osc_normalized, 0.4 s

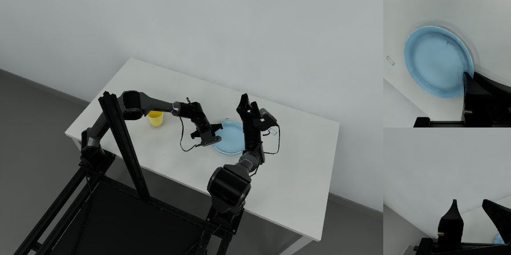R 328 -243 308, 92 37 15, 34 -55 -76, 59. L 295 -120 21, 19 -27 -94, -53 78 -33, 11. Camera -368 -322 1069, 53 24 -81, 41 -91 0

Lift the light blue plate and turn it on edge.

[0.000, 0.000, 0.000, 0.000, 0.000, 0.000, -0.17, -0.001, -0.003, 0.005, -0.004, -0.005, 0.000, 0.49]
